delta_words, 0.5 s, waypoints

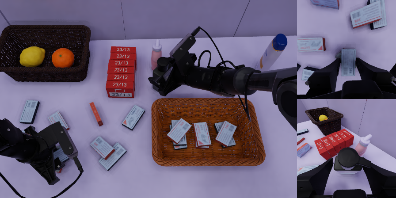R 39 606 422, -66 56 51, 62 0 79, 81. L -256 656 167, 15 98 11, 55 0 -83, 47. Camera 685, 0 88 47, 100 0 0

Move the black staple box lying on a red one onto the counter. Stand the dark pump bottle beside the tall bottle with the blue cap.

R right 2 down 4 tipright 1 close 30 L up 4 away 1 tipaway 0 close 14
